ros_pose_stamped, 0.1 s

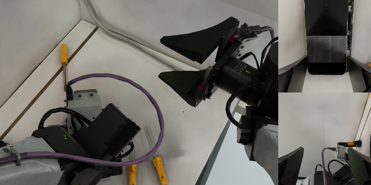R 271 -120 216, 74 67 -1, -3 1 -100, 86. L 191 50 28, 62 4 -79, -1 -100 -6, 74. Camera -119 -5 710, 55 -9 -83, -16 -99 0
right_pose: {position: {x: 0.2714, y: -0.1205, z: 0.2161}, orientation: {x: -0.647, y: 0.298, z: -0.278, w: 0.645}}
right_gripper: {position: 0.0864}
left_pose: {position: {x: 0.1912, y: 0.0495, z: 0.0278}, orientation: {x: -0.945, y: 0.013, z: -0.327, w: 0.027}}
left_gripper: {position: 0.0739}

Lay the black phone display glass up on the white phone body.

right_pose: {position: {x: 0.2714, y: -0.1204, z: 0.2161}, orientation: {x: -0.647, y: 0.298, z: -0.278, w: 0.645}}
right_gripper: {position: 0.0870}
left_pose: {position: {x: 0.1905, y: 0.0430, z: 0.0278}, orientation: {x: -0.946, y: 0.014, z: -0.323, w: 0.013}}
left_gripper: {position: 0.0635}
